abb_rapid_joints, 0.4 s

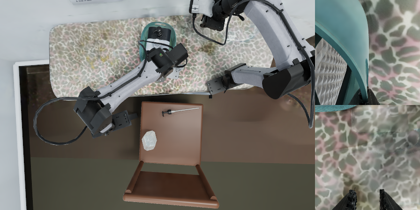R joints 6 74 69 -71 -15 -54, 244 -238 189, 19 28 -94, 87 -49 3, 20. L joints -70 109 85 -68 -16 46, 164 1 99, 25 13 -96, -87 46 -17, 3. Camera -6 0 849, 2 6 -100, -34 -94 -6
T_ROB_R: MoveAbsJ [6.4,73.7,68.6,-71.4,-15.1,-53.6], vmax, fine, tool0;
T_ROB_R: g_MoveTo 20.5;
T_ROB_L: MoveAbsJ [-70.0,109.1,85.3,-68.1,-16.4,45.8], vmax, fine, tool0;
T_ROB_L: g_MoveTo 2.7;

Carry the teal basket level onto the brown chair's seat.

T_ROB_R: MoveAbsJ [26.3,84.5,74.0,-54.7,-13.5,-31.1], vmax, fine, tool0;
T_ROB_R: g_MoveTo 20.0;
T_ROB_L: MoveAbsJ [-73.9,106.0,81.6,-71.2,-12.2,41.9], vmax, fine, tool0;
T_ROB_L: g_MoveTo 0.0;
